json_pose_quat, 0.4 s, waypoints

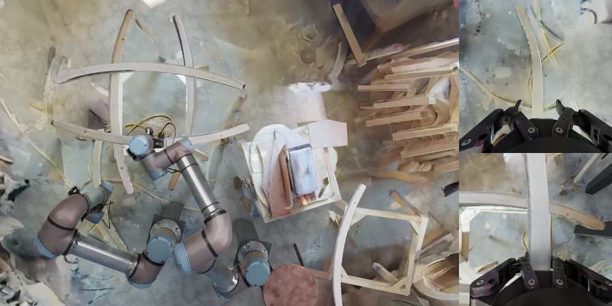R 428 402 539, 0 -1 -100, -97 -25 0, 45. L -14 712 158, -6 -3 -100, -41 91 0, 79. Camera 587 156 2285, -7 -7 -100, 26 -96 5
{"right": {"position": [0.428, 0.402, 0.539], "rotation": [0.003, 0.792, -0.611, 0.003], "gripper": 0.045}, "left": {"position": [-0.014, 0.712, 0.158], "rotation": [0.032, 0.209, -0.977, 0.009], "gripper": 0.079}}

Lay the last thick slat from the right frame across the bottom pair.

{"right": {"position": [0.428, 0.401, 0.502], "rotation": [0.003, 0.792, -0.610, 0.004], "gripper": 0.004}, "left": {"position": [-0.013, 0.712, 0.117], "rotation": [0.015, 0.210, -0.978, 0.004]}}
